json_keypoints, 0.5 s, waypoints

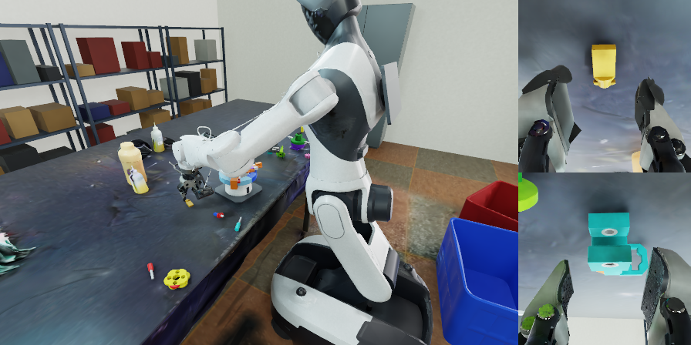R 463 -342 51, 23 -35 -91, 85 53 1, 54. L 487 328 49, 19 -6 -98, 31 95 0, 45. Camera -279 985 684, 46 -75 -47, -85 -53 0
{"right": {"points": [435.6, -300.2, 159.5, 432.0, -362.1, 50.4, 494.2, -322.8, 50.8]}, "left": {"points": [464.7, 335.3, 166.6, 497.4, 359.1, 49.1, 477.2, 297.7, 48.8]}}

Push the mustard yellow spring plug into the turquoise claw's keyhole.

{"right": {"points": [438.3, -304.9, 147.4, 434.8, -367.1, 38.4, 497.5, -327.5, 38.9]}, "left": {"points": [464.9, 335.3, 166.8, 497.6, 359.3, 49.3, 477.3, 297.2, 49.1]}}
